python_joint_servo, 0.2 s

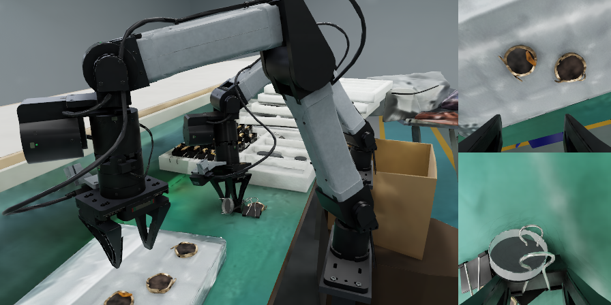R joints 43 129 97 -57 -16 -20, 283 99 24, -17 21 -96, 88 -41 -24, 43. L joints 43 116 103 -78 0 63, 280 493 131, -1 0 -100, -33 -94 1, 51. Camera 1 836 411, 34 -88 -32, -93 -36 -1
right.servo_j([0.750, 2.246, 1.700, -0.997, -0.275, -0.355])
right.gripper.move(0.043)
left.servo_j([0.751, 2.022, 1.801, -1.362, -0.006, 1.092])
left.gripper.move(0.051)

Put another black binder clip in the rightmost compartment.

right.servo_j([0.748, 2.249, 1.703, -0.995, -0.282, -0.357])
right.gripper.move(0.034)
left.gripper.move(0.050)
